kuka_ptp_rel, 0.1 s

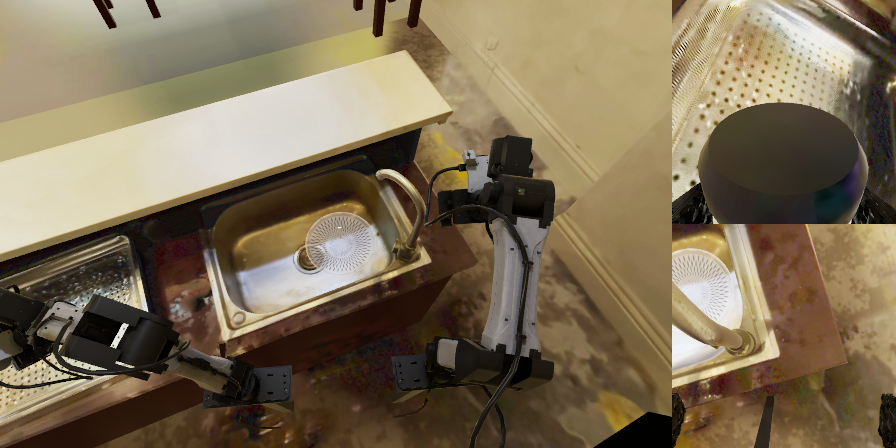R joints -14 76 98 -83 -6 -13, 273 -278 308, 48 -1 -88, 0 -100 1, 94. L joints 70 105 70 -5 -27 -50, 95 722 136, -19 79 -58, 78 48 40, 58. Camera -113 10 963, 49 -2 -87, -8 -100 -2

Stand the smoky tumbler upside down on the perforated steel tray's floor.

L: PTP_REL {A1 -0.29, A2 3.23, A3 -0.03, A4 9.43, A5 -3.50, A6 3.77}
L: GRIP(16.9)
